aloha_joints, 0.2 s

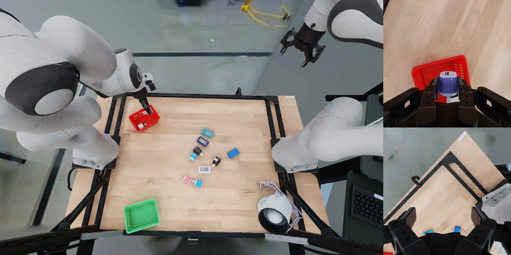R joints -37 -53 -27 -149 -22 99 38, 296 -375 397, 0 0 -100, -70 -71 0, 85. L joints -54 19 101 -164 -61 138 32, 219 256 98, -25 -19 -95, -86 -40 31, 27. Camera -258 30 930, 41 -1 -91, 2 -100 2
[-0.938, 0.328, 1.758, -2.867, -1.065, 2.401, 0.567, 0.31, -0.654, -0.925, -0.471, -2.603, -0.380, 1.721, 0.670, 1.00]

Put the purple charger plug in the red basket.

[-0.706, 0.255, 1.557, -2.851, -1.072, 2.450, 0.434, 0.00, -0.654, -0.925, -0.471, -2.603, -0.380, 1.721, 0.670, 1.00]
